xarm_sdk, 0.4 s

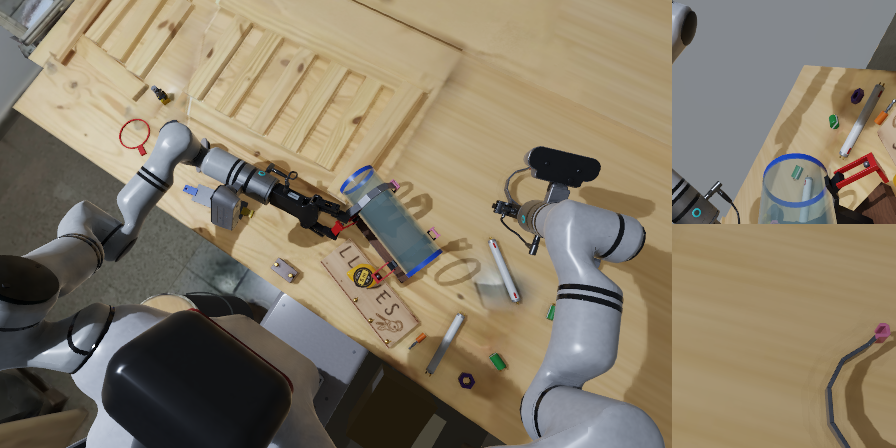R 529 -246 38, 31 10 -94, 29 -96 -1, 4. L 302 29 125, 10 -97 -23, -46 16 -87, 64. Camera 228 -95 763, 11 19 -97, 54 -84 -10
right.set_servo_cartesian([529.0, -245.8, 37.9, -179.4, -19.2, 16.4])
right.set_gripper_position(47)
left.set_servo_cartesian([301.5, 28.7, 124.5, -104.8, -25.5, -167.7])
left.set_gripper_position(850)

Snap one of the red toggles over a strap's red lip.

right.set_servo_cartesian([529.5, -247.0, 38.6, -179.6, -19.3, 16.4])
right.set_gripper_position(0)
left.set_servo_cartesian([309.5, 26.4, 129.4, -114.2, -35.4, -163.4])
